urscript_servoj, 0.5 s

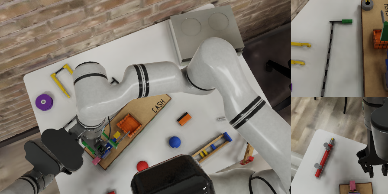R joints 101 104 -118 -63 -90 -90 147, 244 131 239, -11 24 -96, 92 39 -1, 43. L joints 2 -95 83 126 118 94 -139, 264 209 138, 31 -39 -87, -88 -47 -11, 25. Camera 116 27 990, 25 -11 -96, -39 -92 0
servoj([1.7685, 1.8175, -2.0529, -1.0990, -1.5754, -1.5719, 2.5729]) # right
rq_move(77) # right
servoj([0.0431, -1.6639, 1.4468, 2.2010, 2.0515, 1.6363, -2.4212]) # left
rq_move(152) # left

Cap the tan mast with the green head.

servoj([1.7433, 1.8060, -2.0559, -1.1230, -1.5771, -1.5738, 2.5690]) # right
rq_move(14) # right
rq_move(153) # left
